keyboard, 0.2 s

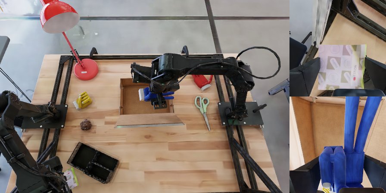R 46 664 305, -12 99 9, 14 11 -99, 60. L -329 761 -55, -19 98 -9, -49 -1 87, 71. Camera 834, 1 92 40, 100 -1 0

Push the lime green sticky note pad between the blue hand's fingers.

R> d2 r11 s7 i1 q1 j2 x40 L> d2 r8 q2 x41
